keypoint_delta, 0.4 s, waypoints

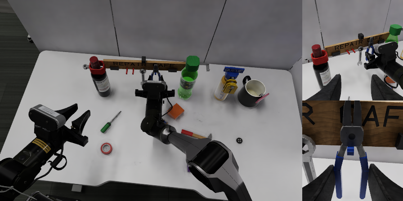R 18 788 500, 5 20 98, 100 -3 -4, 37. L -193 595 272, 44 34 83, 88 -1 -47, 36. Camera 938, 0 89 46, 100 0 0

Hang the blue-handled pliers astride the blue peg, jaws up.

R500499501482499500511499501 L500500500500500500500500500
